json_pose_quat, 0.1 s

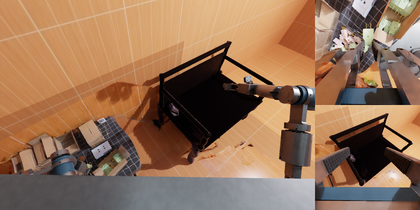R 639 -398 468, 76 1 -65, 0 -100 -1, 93. L 263 409 160, 8 16 -98, -25 -95 -17, 21. Base. Camera 54 1 1049, 61 1 -79, 1 -100 0
{"right": {"position": [0.639, -0.398, 0.468], "rotation": [0.005, -0.908, 0.000, -0.419], "gripper": 0.093}, "left": {"position": [0.263, 0.409, 0.160], "rotation": [0.083, -0.988, 0.127, -0.031], "gripper": 0.021}, "base": [0.000, 0.000, 0.000]}

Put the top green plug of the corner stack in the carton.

{"right": {"rotation": [0.006, -0.908, -0.001, -0.419]}, "left": {"position": [0.274, 0.394, 0.158], "rotation": [0.079, -0.982, 0.168, -0.039], "gripper": 0.000}}
